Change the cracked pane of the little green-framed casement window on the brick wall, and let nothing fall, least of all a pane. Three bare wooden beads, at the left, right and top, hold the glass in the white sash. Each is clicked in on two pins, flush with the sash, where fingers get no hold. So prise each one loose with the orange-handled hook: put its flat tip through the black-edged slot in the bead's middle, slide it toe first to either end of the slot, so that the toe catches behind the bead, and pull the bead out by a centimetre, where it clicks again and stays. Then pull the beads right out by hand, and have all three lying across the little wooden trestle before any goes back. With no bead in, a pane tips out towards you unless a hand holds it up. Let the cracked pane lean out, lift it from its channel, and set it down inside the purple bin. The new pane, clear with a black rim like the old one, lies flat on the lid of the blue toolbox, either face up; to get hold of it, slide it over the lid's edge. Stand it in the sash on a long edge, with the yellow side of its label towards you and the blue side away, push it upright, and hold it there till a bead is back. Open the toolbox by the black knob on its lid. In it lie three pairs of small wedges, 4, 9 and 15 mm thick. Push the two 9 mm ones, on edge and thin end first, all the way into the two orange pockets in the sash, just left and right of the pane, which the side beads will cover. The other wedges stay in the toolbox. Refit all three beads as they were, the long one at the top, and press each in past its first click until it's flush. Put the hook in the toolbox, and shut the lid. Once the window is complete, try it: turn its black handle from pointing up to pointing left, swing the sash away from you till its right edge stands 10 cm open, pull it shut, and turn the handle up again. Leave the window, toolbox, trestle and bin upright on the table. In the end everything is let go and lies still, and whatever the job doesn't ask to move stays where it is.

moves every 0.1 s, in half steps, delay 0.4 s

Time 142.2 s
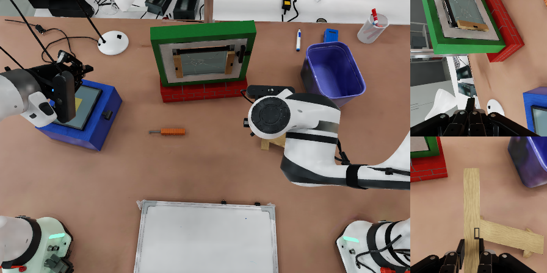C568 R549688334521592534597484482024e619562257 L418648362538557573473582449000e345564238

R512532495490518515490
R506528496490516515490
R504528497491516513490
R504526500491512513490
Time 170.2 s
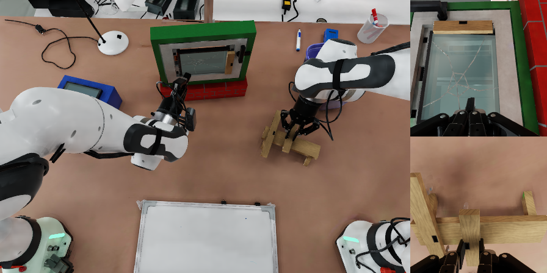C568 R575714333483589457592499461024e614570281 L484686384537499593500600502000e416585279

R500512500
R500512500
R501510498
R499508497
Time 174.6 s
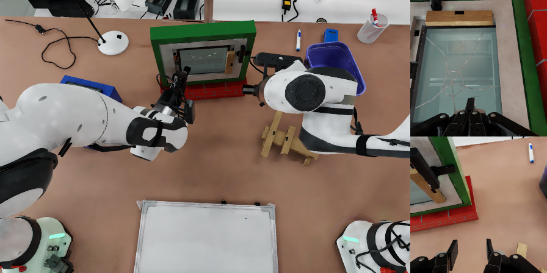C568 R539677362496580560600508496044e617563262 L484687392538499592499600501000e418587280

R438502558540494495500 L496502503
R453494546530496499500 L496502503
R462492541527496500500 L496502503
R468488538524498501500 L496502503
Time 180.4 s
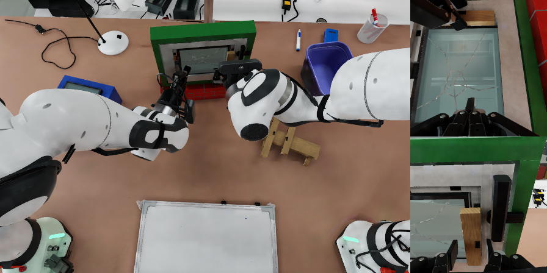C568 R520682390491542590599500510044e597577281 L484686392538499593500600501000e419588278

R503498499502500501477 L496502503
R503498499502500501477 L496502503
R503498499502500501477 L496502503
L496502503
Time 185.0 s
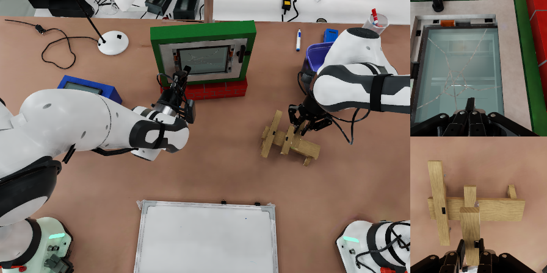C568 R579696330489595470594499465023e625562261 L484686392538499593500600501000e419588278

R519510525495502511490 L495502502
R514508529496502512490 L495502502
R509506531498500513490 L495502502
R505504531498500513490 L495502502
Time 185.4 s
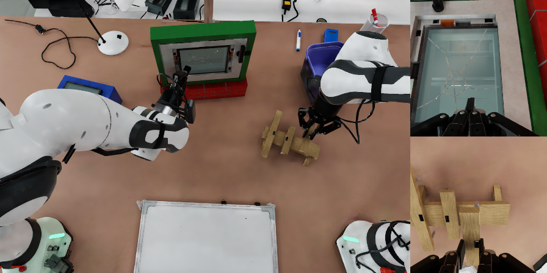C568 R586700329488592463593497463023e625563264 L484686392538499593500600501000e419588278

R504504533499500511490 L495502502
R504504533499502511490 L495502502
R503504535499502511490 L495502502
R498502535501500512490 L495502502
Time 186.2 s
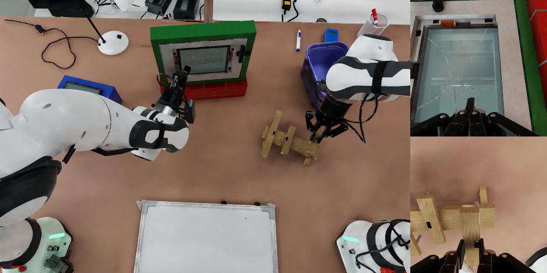C568 R593703327486589457592496462023e624564268 L484686392538499593500600501000e419588278

R487496536505500512490 L495502502
R491498531504500509490 L495502502
R496500522 L495502502
R496502512 L495502502
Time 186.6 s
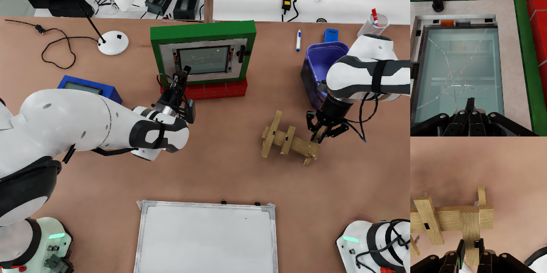C568 R592703328486589457592496462023e623564269 L484686392538499593500600501000e419588278

R496502503 L495502502
R495502497 L495502502
R497500496 L495502502
L495502502
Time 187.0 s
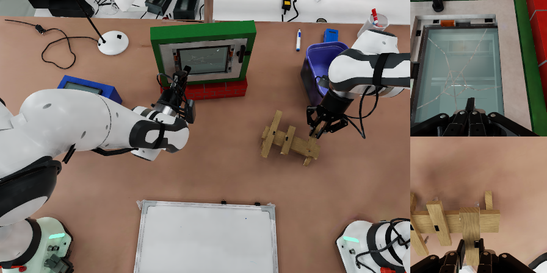C568 R592703332482589459592501461023e623565270 L484686392538499593500600501000e419588278

L495502502
L495502502
L495502502
L495502502
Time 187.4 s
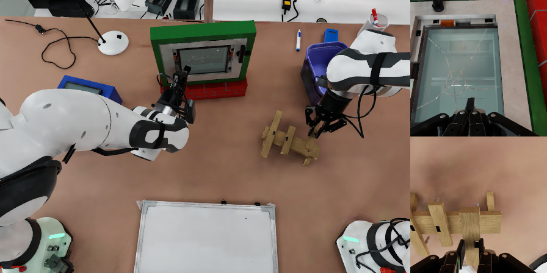C568 R591703332482589459592501462023e623565271 L484686392538499593500600501000e419588278

L495502502
L495502502
R496518489489500504490 L495502502
R494534481479498507490 L495502502
R494538481478498509490 L495502502
R495546487482496505490 L495502502
R496546494488498501490 L495502502
R492540494491498500490 L495502502
R492532494495498502490 L495502502
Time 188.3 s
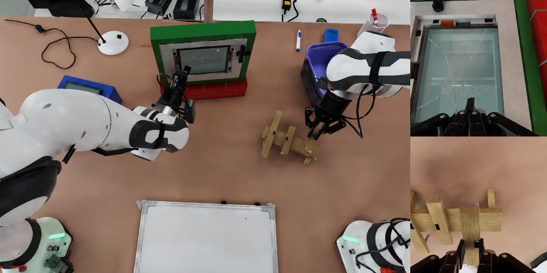C568 R591705329479586454592502461023e621566273 L484686392538499593500600501000e419588278

R494522499 L495502502
R496518503 L495502502
R496518503 L495502502
R496518503 L495502502
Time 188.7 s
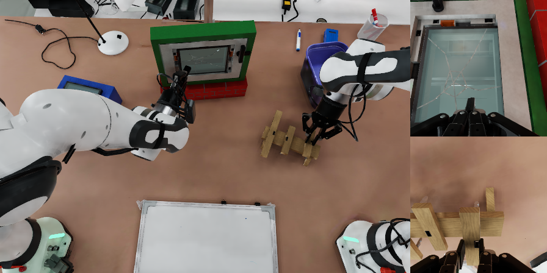C568 R590711327479584450592500461023e618568278 L484686392538499593500600501000e419588278

R496522500 L495502502
R496526498 L495502502
R498524499 L495502502
R501520498 L495502502
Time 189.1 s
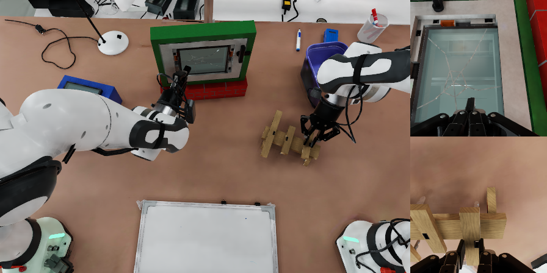C568 R590712327478583449592500462023e617569280 L484686392538499593500600501000e419588278

R501514498 L495502502
R502510501 L495502502
R499508502 L495502502
R499508502 L495502502
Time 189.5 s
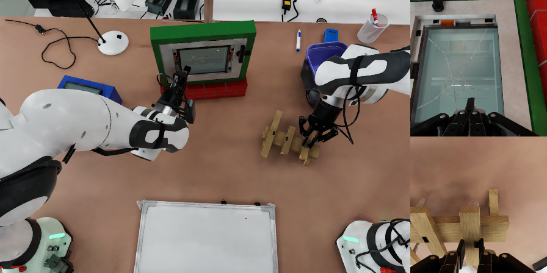C568 R589714326479583449592500462023e617570281 L484686392538499593500600501000e419588278

R500508500 L495502502
R500508500 L495502502
R501506498 L495502502
R501506498 L495502502
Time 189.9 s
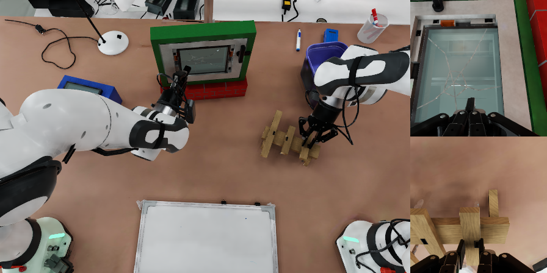C568 R589715326478583449592501462023e616570281 L484686392538499593500600501000e419588278

R501506498500500500522 L496502498
R501506498500500500522 L496504494
R501506498501500498522 L497504492
R501504498499500497514 L497506487
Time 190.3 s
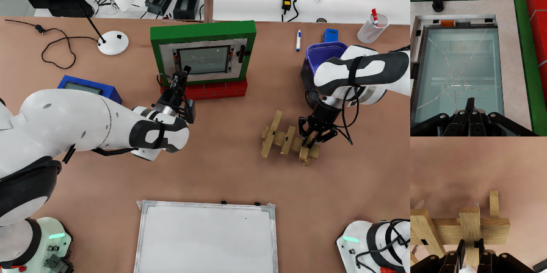C568 R589715326478583449592501462023e616570281 L484686392538499593500600501000e419588278

R500470500 L496506485
R499436502 L498508481
R487408509503492499500 L499510479
R479384512505484498500 L499510475
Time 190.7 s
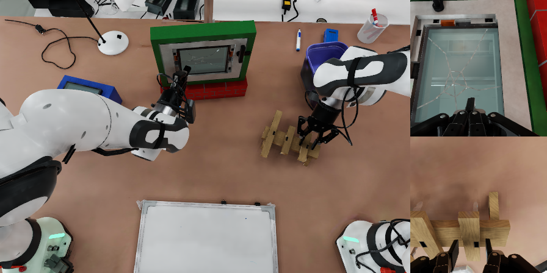C568 R589717326479584449593500462045e616570281 L484686392537499593500600501000e419588278

R479390512506482496500 L499512475
R466396514512474495500 L501512471
R455408518514466494500 L502514470
R465430512511472492500 L502512470
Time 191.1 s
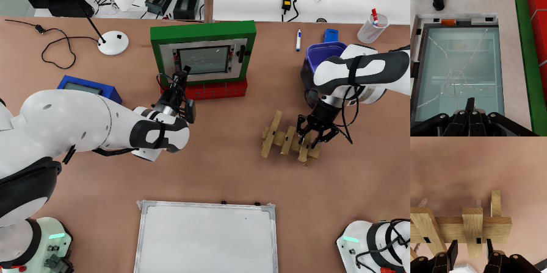C568 R588711328479584449594502465044e617569279 L484686392537499593500600501000e419588278

R460432518513468491500 L500514469
R460432522513464491500 L501514467
R472440520511470492500 L500514469
R466432523513466493500 L499514466
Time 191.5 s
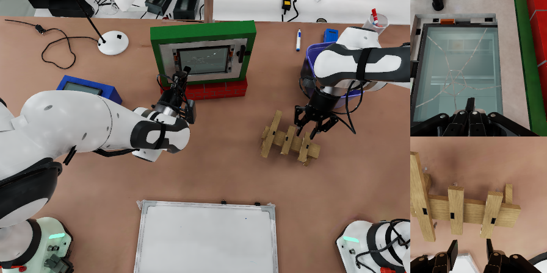C568 R580700331485587453597506478044e619566273 L484687391537499593500600501000e420588278

R462428526515462492500 L499514466
R474436521513468493500 L498512468
R466430523514466494500 L497512470
R464426527517462493500 L496510471
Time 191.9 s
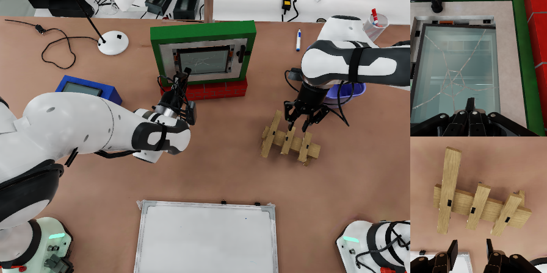C568 R573694334493590457600505493044e617566271 L484687390537499593500600501000e420588277

R478436522514468494500 L496510471
R470430525515464492500 L495508473
R464426527517460493500 L496504480
R477436524514468494500 L496500489
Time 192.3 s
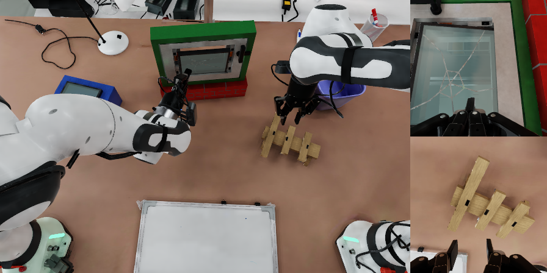C568 R566688338500593464599504510044e616566270 L484688389537499593500600501000e421588277

R469434527515466492500 L496494498
R464434531518462491500 L498490504
R456432539521456490500 L497490505
R446434542522452491500 L497490505
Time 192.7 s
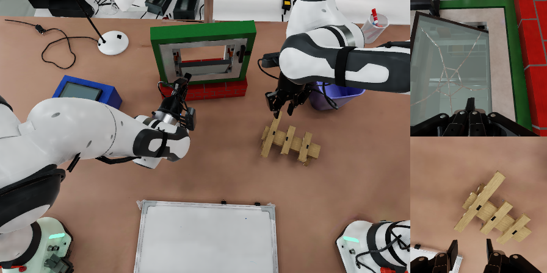C568 R558681342505596471596503528044e614566269 L484690386538499593499600502000e421588276

R442440545522452491500 L497490505
R440448548522452491500 L497490505
R440456553523452489500 L497492505
R438460556525452490500 L498496504
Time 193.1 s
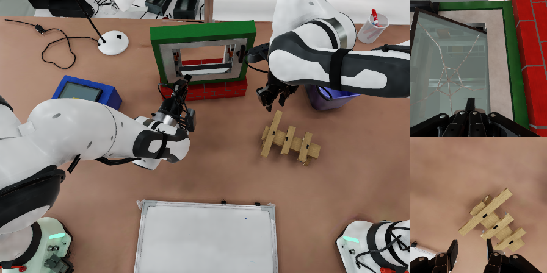C568 R550674346510598482589500546044e612566269 L484690386538499593499600502000e421588276

R435464559526452493500
R432468560526452493500 L501504498
R434470561526452493500 L502506496
R434472561528452494500 L502508496
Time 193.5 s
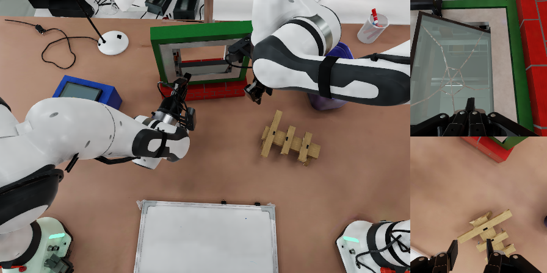C568 R540668350514599495574493566044e609567269 L484688386537498593500600502000e420588276

R432474560528452494500 L502508496
R431476557528452494500 L502508496
R431476557528452494500 L502506496
R431478557528454494500 L504504497
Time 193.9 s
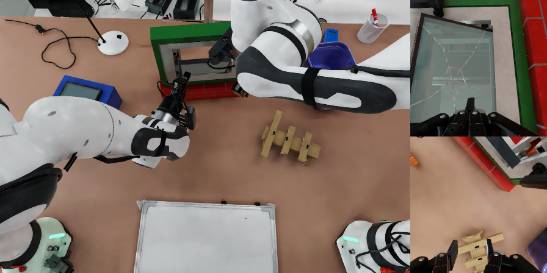C568 R529666356514599509556485582044e605569270 L484688387537498593500600502000e420588276

R431478557528454494500 L503502499
R429478558528454494500
R432478556527456495500 Le506504492
R439478550524460496500 Le506504492
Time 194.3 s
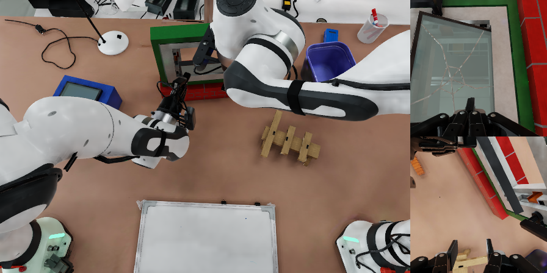C568 R519666362510597523534475591044e601571272 L484689386537499593500600501000e420588276

R451476545522468495500
R469476536518478495500
R473474531516482495500
R476474530515484496500
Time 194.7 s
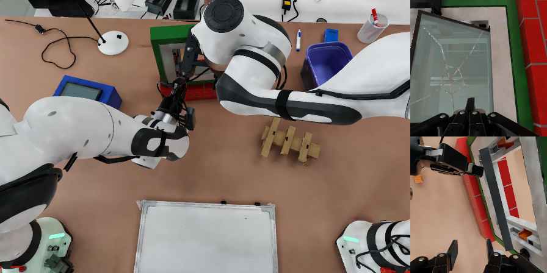C568 R508666368503594535512465593044e598573274 L484689386537499593500600501000e420588276

R475474528515486496500
R477476529513488495500
R478476527513488495500 L500504500
R478476527513488497500 L500506500
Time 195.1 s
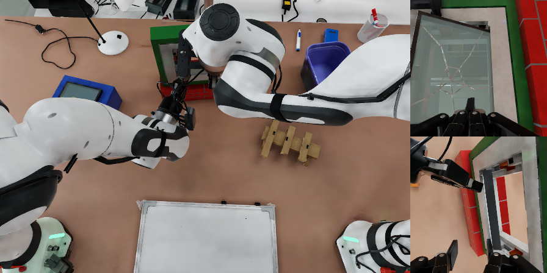C568 R504666371499592540502460592044e596574275 L484688386537499593499600501000e420588276

R478476527513488497500 L500506500
R483478525513490497500 L500506500
R491478522511494496500 L499504502
R495476520511498496500
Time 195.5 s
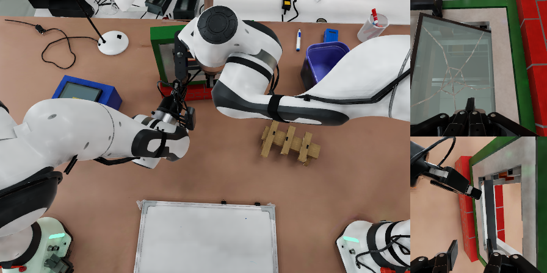C568 R501666372496591542496458591044e595575276 L484688386538499593499600501000e421588275

R497476519508500497500
R497474519508500497500
R497476519508500497500
R499480515508500497500
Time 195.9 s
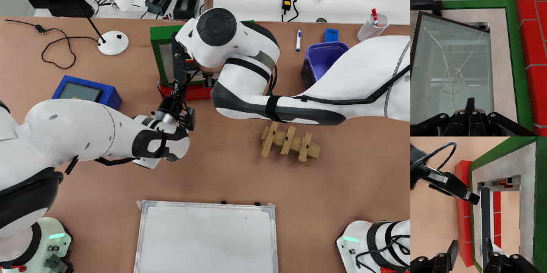C568 R499666373495590543492456590044e595575276 L484689386538499593499600501000e421588275

R500488509
R503496504
hold
R503502499
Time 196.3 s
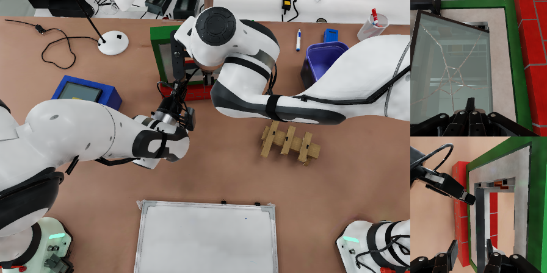C568 R498663375494589546491454588044e595575276 L484689386538499593499600501000e421588275

hold
hold
hold
hold
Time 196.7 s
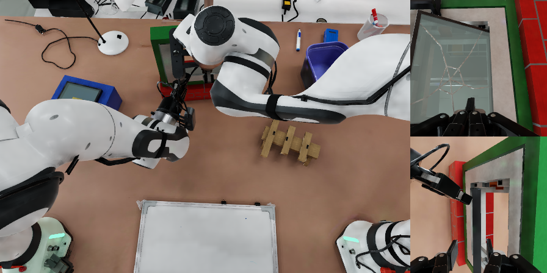C568 R499663376495588547491453588044e594575276 L484689386538499593499600501000e421588275

hold
hold
L502504496
L503506495
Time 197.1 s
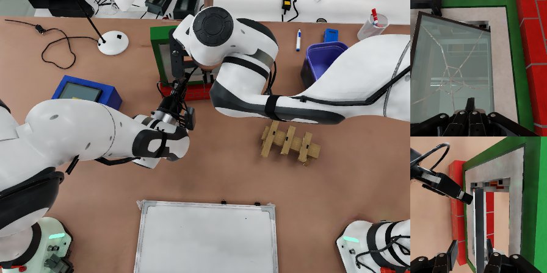C568 R499663376496588547492453588044e594575276 L484689386537499593500600501000e421588275

L503506495
L503504495
L503504495
L502502496
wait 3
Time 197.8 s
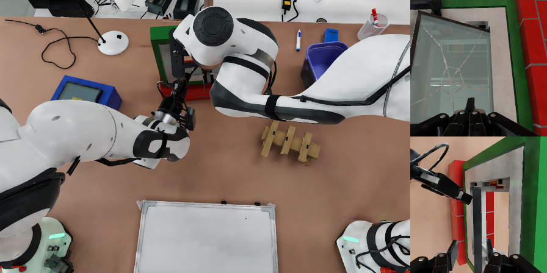C568 R499663376496588547492453588044e594575276 L484689386537499593499600502000e421588275

hold
hold
hold
hold
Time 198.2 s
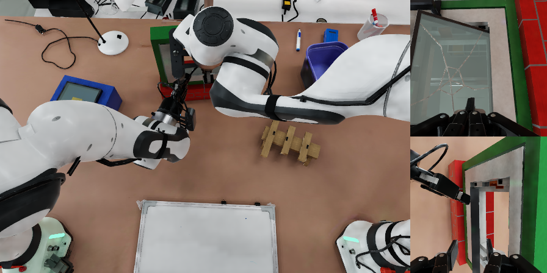C568 R499663376496588547492453588044e594575276 L484689386537499593499600502000e421588275

hold
R500512504500500500493
R500524513499500502493
R500536518499500502494
R497540523
R494538521
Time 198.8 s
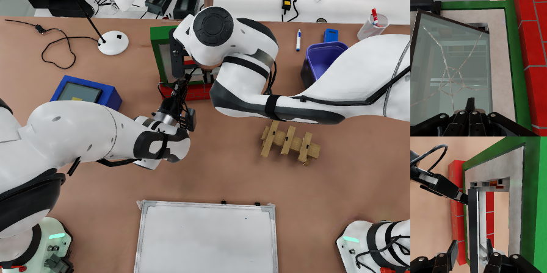C568 R499663376496588547492453588044e594576276 L484689386538499593500600501000e421588275

R491532522
R489524521
R491520522
R491514518
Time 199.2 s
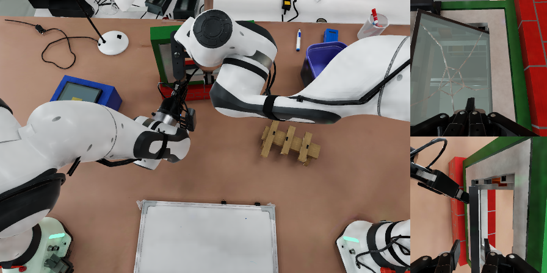C568 R500668377497589546491454588038e593577277 L484689386538499593500600501000e421588275

R493514519
R493516519
R492516521
R493512519
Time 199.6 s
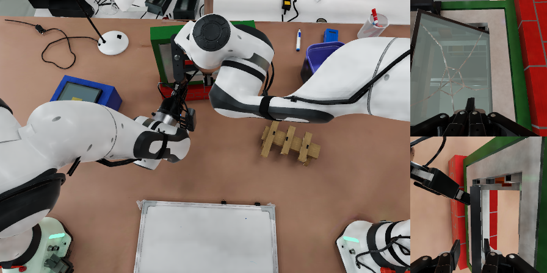C568 R499671378497589546491454588038e592578279 L484689386538499593500600501000e421588275

R492510516
R493506514
R494504513
R494502513
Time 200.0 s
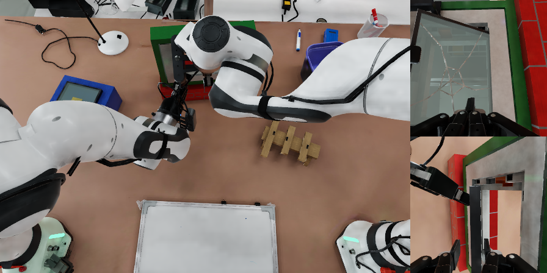C568 R499672379497589546491454588038e591579279 L484689386538499593500600501000e421588275

R494502513
R495504511
R496504507
R497504501
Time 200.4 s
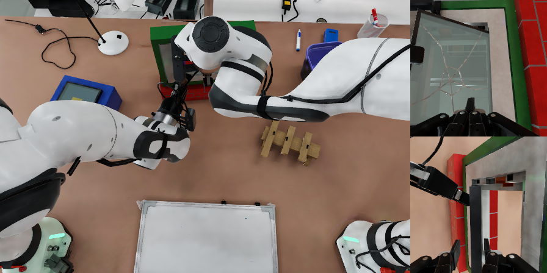C568 R499673380497589546491454588038e591579280 L484689386537499593500600501000e421588275

R496500498
R497498496
R497498496
hold
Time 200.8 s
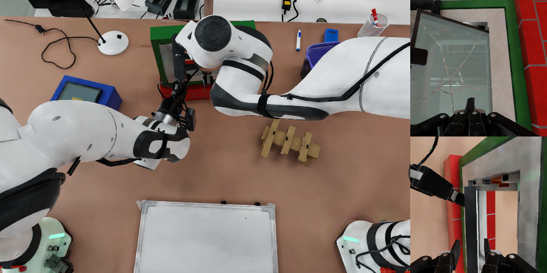C568 R499673381495588547492453588038e591580281 L484689386537499593500600501000e421588275

hold
hold
R504500500
R503500499501502498462
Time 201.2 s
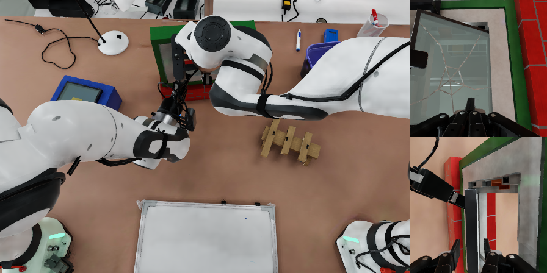C568 R498673381495588547492453588038e591580281 L484689386537499593500600501000e421588275

R503500499501502498462
R504500497498502499463
R502500496498500499478
R502500496498500499485
R502500496498500499485
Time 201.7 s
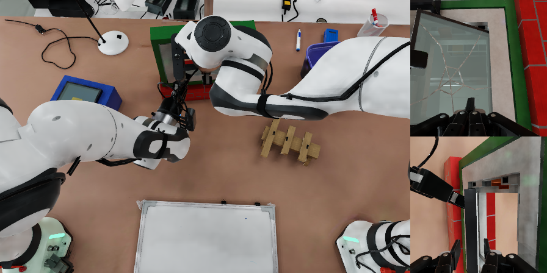C568 R498673381495588547492453588021e591580281 L484689386537499593500600501000e421588275

R502500496498500499485
R502500496
R502500496
R502502496
R502502496
R500502496
R500502496
hold
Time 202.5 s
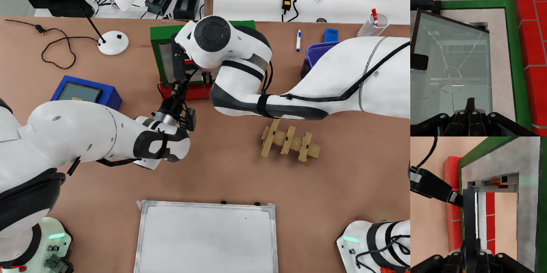C568 R498673381495588547492453588015e591580281 L484689386537499593500600501000e421588275

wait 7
L487500473500500500540
L476500445500500500540
R499490497 L461500420500498500540
R500478500 L452496403500498500540
R500476500 L460494413499498502540
R500464491 L444488432498490508530
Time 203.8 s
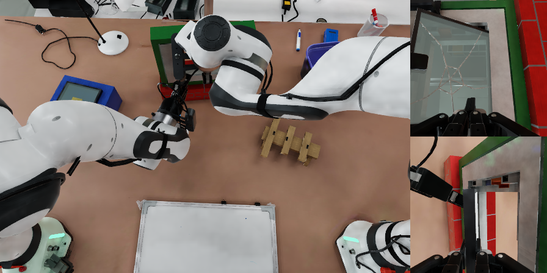C568 R498673381496588546492453588015e591580281 L483690385537499593499600501015e421587274

R501454480 L424482455497482514518
R503450477 L419480471497478514505
R504446460 L412476488496476518500
R510446449 L408476501494472521500
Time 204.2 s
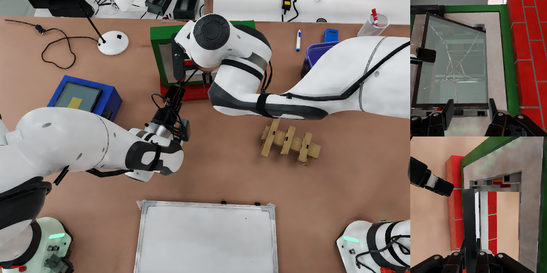C568 R498673380496589546492454589015e591580280 L478690374536500593498600500065e418584272

R513448451505500503490 L415478509494474521500
R521446444507504504490 L413480517492472521500
R527444442507506504490 L411480518491470522500
R529446445507508504490 L416484516492472521500
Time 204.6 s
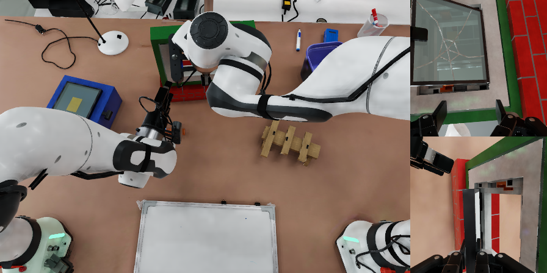C568 R497669375496590544491456589015e592578278 L465687373524504597490599499070e413579270

R554452458506516505490 L415484518491472522500
R578458469505526507490 L411484521491470522500e455478509
R589464482505530507490 L417486519489472521500e459480511
R602468493504536509490 L413486517488472521500
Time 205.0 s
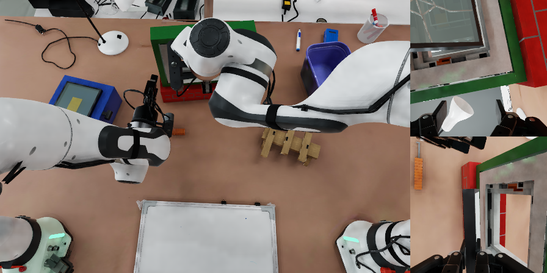C568 R498665365497590543491457590015e596573273 L453684378509508599480598494070e407575270

R606470502504538509490 L413486513486472520500
R604474507502538510490 L420488507486474520500
R605476510502540510490 L420488503484474519500
R606476511502540510490 L417490501481472520500
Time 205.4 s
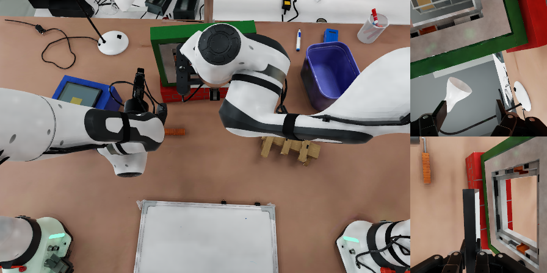C568 R508663359502591542502458591015e602569268 L440682382493511599470595487070e402572271

R599476511504538511490 L420492498480474517500
R601476512504540511490 L419494496479474516500
R605476514504540511490 L419494493477474515500
R600476514504538511490 L422496490475476514500
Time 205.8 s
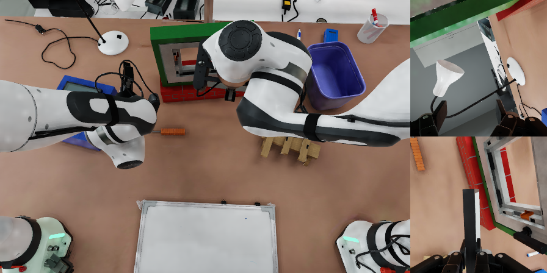C568 R522663358508592539520460590015e608566265 L427680384477516596463590476070e397570272

R600476519504540511490 L423496489473478513500
R603476522504542511490 L422498486471476513500
R597476526504540509490 L428498484474478512500
R597476530504540509490 L427498481472478511500
